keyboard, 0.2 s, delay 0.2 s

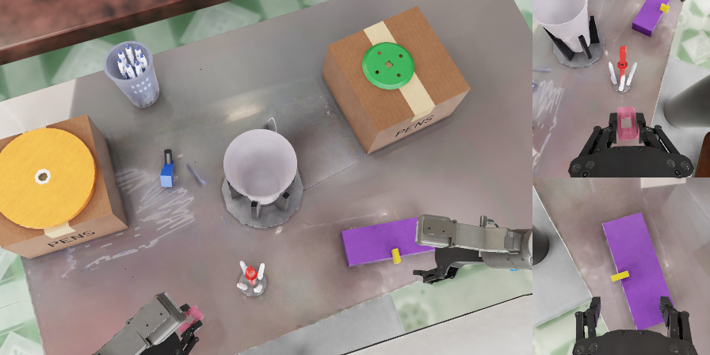R 262 974 158, -50 85 13, 13 -8 99, 71. L -109 832 38, 54 71 45, 63 1 -77, 22. Camera 1045, 0 96 28, 100 0 0

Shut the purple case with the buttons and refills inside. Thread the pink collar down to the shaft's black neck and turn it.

R> a4 f2 w7 k1 q4 l2 L> x22
